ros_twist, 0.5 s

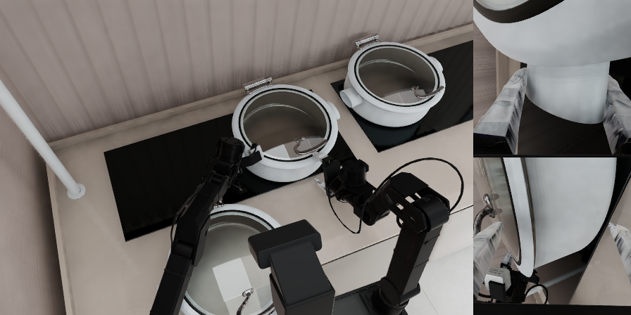R 386 -280 100, 87 14 -47, -47 -8 -88, 100. L 543 -54 78, 75 -33 -57, -64 -14 -76, 58. Camera -111 148 1120, 51 -17 -84, -32 -95 0

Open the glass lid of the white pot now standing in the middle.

right_twist: {linear: {x: 0.024, y: 0.003, z: 0.091}, angular: {x: 0.00, y: 0.00, z: -0.02}}
right_gripper: {position: 0.100}
left_twist: {linear: {x: 0.000, y: 0.000, z: 0.000}, angular: {x: 0.01, y: 0.00, z: -0.01}}
left_gripper: {position: 0.019}
